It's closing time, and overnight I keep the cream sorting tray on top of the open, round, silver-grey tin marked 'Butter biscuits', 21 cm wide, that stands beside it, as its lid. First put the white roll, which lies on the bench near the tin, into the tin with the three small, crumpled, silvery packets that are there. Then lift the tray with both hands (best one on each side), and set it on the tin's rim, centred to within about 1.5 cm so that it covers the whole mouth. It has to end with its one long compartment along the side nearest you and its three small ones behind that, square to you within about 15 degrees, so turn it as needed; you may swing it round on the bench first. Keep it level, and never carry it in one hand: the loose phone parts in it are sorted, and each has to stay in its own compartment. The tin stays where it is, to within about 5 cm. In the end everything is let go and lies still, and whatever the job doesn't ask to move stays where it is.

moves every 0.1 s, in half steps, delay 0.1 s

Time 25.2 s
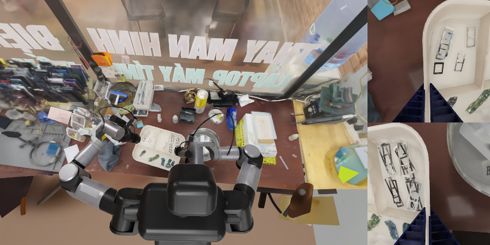C571 R502803306473594523591532475007e586741289 L437803324530595507593473475009e387723266

R563502514500494500495e562496466 L558502502502496500491e517530517
R563502514498494500495 L560502500500494500491
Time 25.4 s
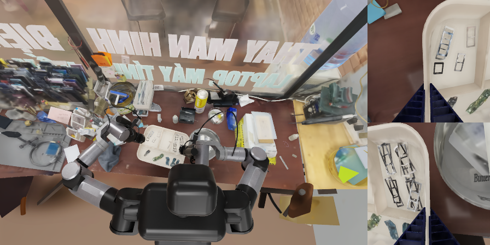C571 R510803308473594522592532478007e594739286 L444803324529595508594473478009e389726268

R563500516500494500495 L560500502500494500491
R563500516500494502495 L560500502500494500491
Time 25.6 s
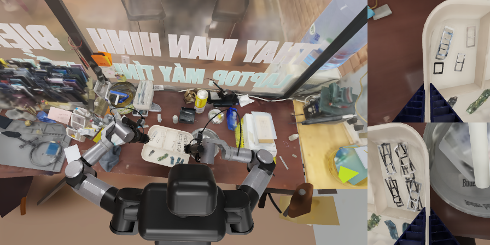C571 R517803310472594522593532481007e600736282 L451803325529595509594473480009e391728271

R565502514498494500495 L560500500500494500491
R565502516498496500495 L560500500500494500491
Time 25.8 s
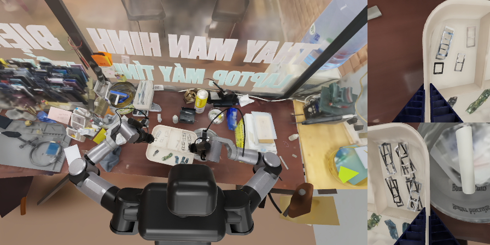C571 R524802312471594520593532483007e605733279 L457803324529595509595473483009e394730274

R565502518500496500495 L560500502502494500491
R565502518500496500495e538482461 L562502502502494500491
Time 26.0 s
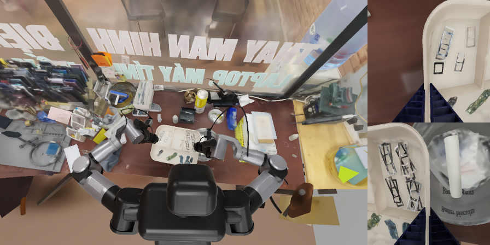C571 R531802314471594520594532486007e610730275 L464803325529595511595473485009e396732276

R565502516500496500495e534484464 L562502502500496500491
R565502516498496500495 L560500502500496500491
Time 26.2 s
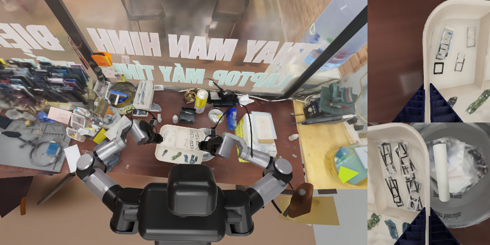C571 R538802315470594519594532488007e613728272 L470803325528595511595473487009e400734279

R565502520500494500495 L562500502500494500491
R565502520500494500495 L562502502500494502491e546530525
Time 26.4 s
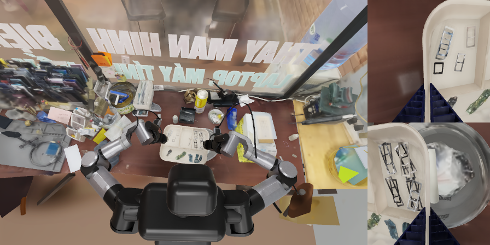C571 R544802317470594518594532491007e616725269 L477803325528595512596473490009e405737282

R567502518500496500495 L562502500500494500491e550530523
R565502520500496500495 L562500502500492500491
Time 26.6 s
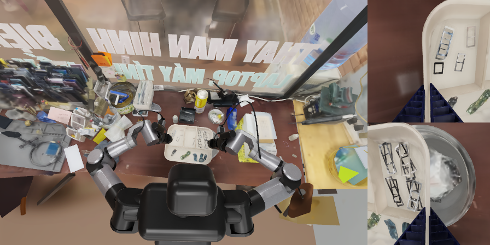C571 R551802319469593517594532494007e618722266 L483803325527595512596473492009e410740285

R565502520500496500495 L562502502500492500491
R567502520500496500495 L564502502502494500491
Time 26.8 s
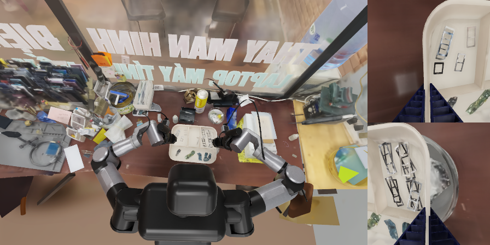C571 R556802320469593517594532495007e619721264 L488803325527595513596473494009e413741287

R561502518500496500495 L558502500500494500491
R551502517e503504490 L548502503
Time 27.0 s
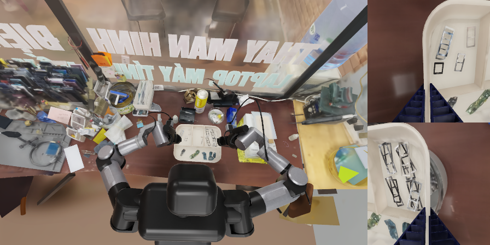C571 R563803322468593516595533498007e620719263 L495803325527595514596473497009e418742289

R541502513500498500495e501508492 L540502501500496500491
R523502509 L522502499
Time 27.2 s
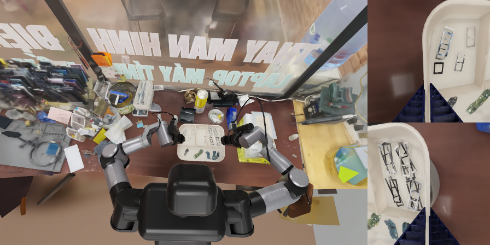C571 R567803323468593516595533499007e621720262 L499803325527595515596473498009e422743291

R516508505 L514510499
R516514505 L514516501
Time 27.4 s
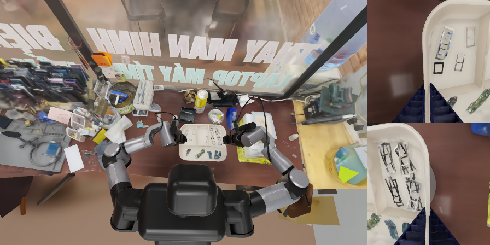C571 R568803324468593515595533499007e621720261 L501803325527595515596473498009e423743291

R516516505500500500495 L514516499500498500492
R512514505 L512514499
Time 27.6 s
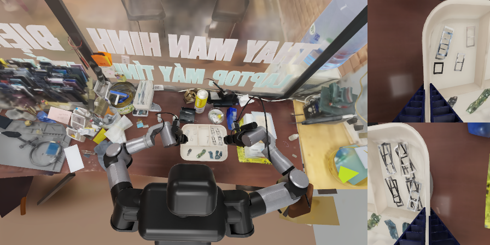C571 R570804324468593515595533500007e621720261 L502804325527595515596473499009e425744291

R508510503 L508510499
R504510502 L502512500
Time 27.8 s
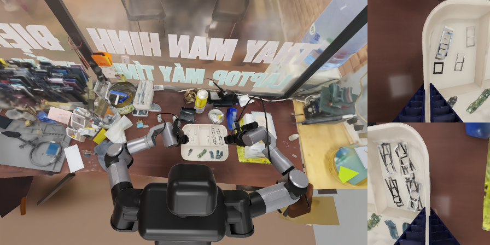C571 R571805325468593515595533499007e621721261 L503805325527595515596473499009e425744291

R502512500 L500512500
R500514500 L500514498
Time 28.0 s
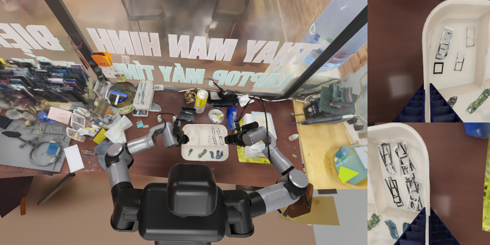C571 R571806325468593516594533499007e620721261 L503806325527595515596473499009e426744291

R500514500 L500516498
R502514500 L500516498
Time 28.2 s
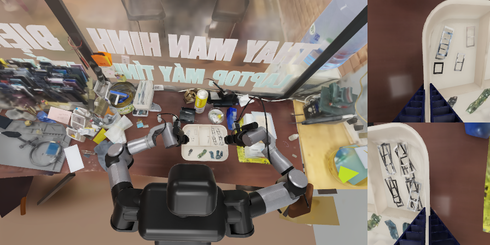C571 R571807325468593516595533499007e620722261 L503807325527595515596473499009e426745291

R502510500 L500512498
R500506500 L500508498
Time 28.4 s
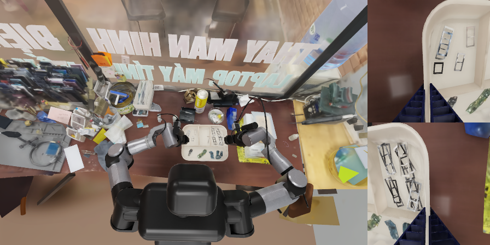C571 R571808325468593515595533499007e620722261 L503808325527595515596473499009e426745291

L500506498
L500506498
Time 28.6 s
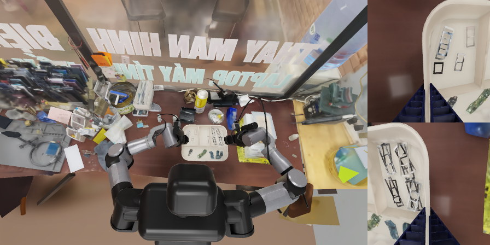C571 R571808325468593515595533499007e620722261 L503808325527595515596473499009e426745291

L500506498
L498504498
hold
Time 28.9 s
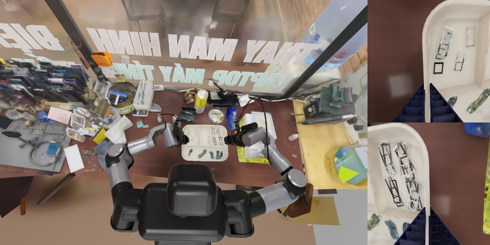C571 R571808325468593515595532499007e620722262 L503808325527595515596473499009e426745291

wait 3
R500500500500498500525 L500500500498498500522
R500500500500498500525 L500500500498498500522
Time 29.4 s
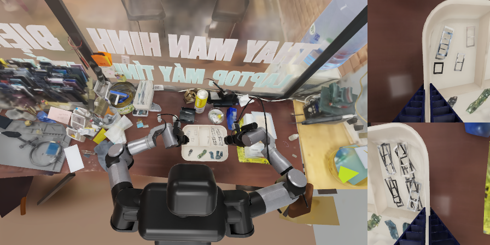C571 R571808325468593515595533500021e620723262 L503809325527595515596473499021e426745291

R500500500500500500517 L500500500500500500515
hold
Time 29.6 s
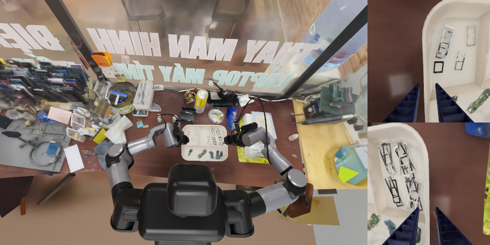C571 R571808325468593515595533500030e620723262 L503809325527595514596473500029e426745291

hold
hold
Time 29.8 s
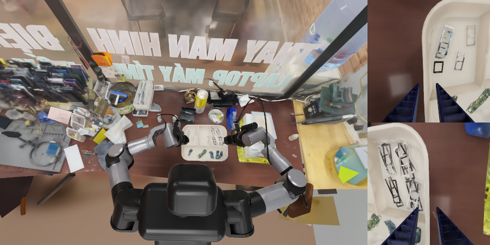C571 R571808324468593515594533499030e620722261 L503808325526595514596473500029e425745291

hold
R510476495 L494476498
R517454491 L487452493
R517428489 L489424491
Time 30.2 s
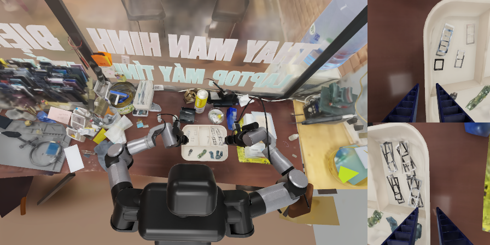C571 R573804324468593515594533499030e621719260 L501804324526595514596473500029e424743291

R509414481 L495410484
R503426486 L501424488
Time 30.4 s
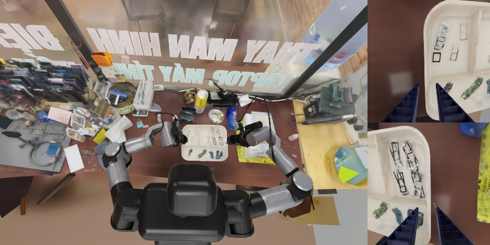C571 R574795322468593515594533499030e623713258 L501795322526595514596473500029e423740293

R501446488 L501444490
R500472494 L500472494
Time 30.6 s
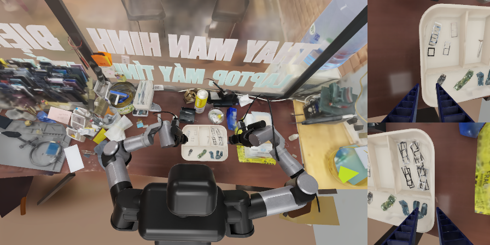C571 R574788320468593515594533500030e624709256 L501789321527595514596473500029e423738294

R500490500 L502490500e496486506
Le496488504
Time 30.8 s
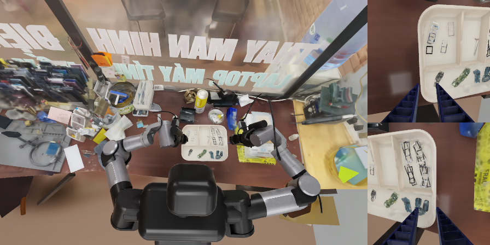C571 R574788320468593515595533500030e624708256 L501788321527595514596473500029e423737294

hold
hold
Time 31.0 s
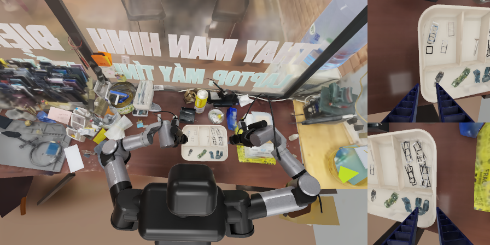C571 R574788320468593515595533500030e624708256 L501788321527595515596473499029e423736295

hold
hold
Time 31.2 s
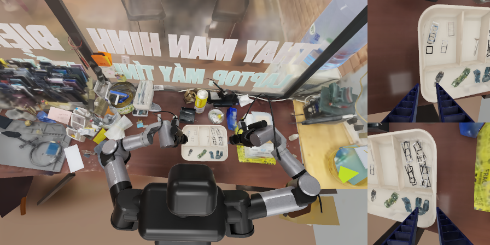C571 R574788320468593515595533500030e624708256 L501788321527595515596473499029e423736295

hold
hold
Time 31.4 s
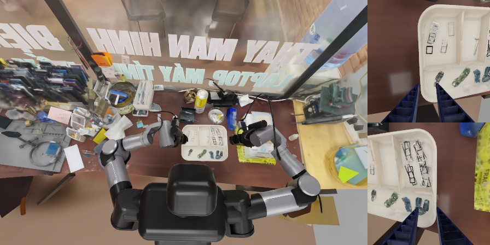C571 R574788320468593515595533500030e624708256 L501788321527595515596473499029e423736295

hold
hold
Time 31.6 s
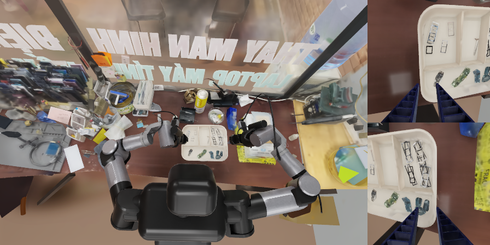C571 R574788320468593515595533500030e624708256 L501788321527595515596473499029e423736295

hold
hold
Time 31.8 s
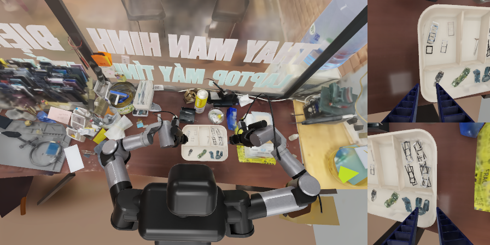C571 R574788320468593515595533500030e624708256 L501788321527595515596473499029e423736295

hold
hold
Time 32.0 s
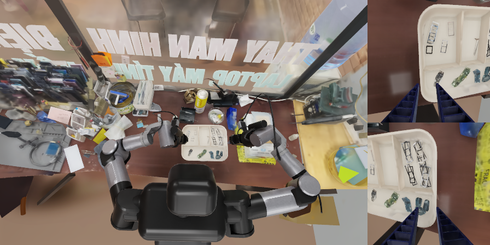C571 R574788320468593515595533500030e624708256 L501788321527595515596473499029e423736295

hold
hold
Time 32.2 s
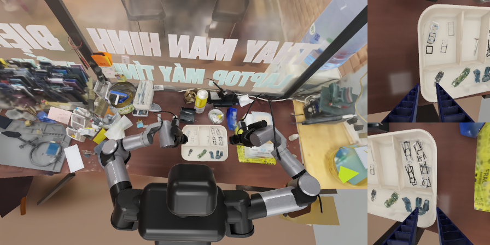C571 R574788320468593515595533500030e624708256 L501788321527595515596473499029e423736295

done
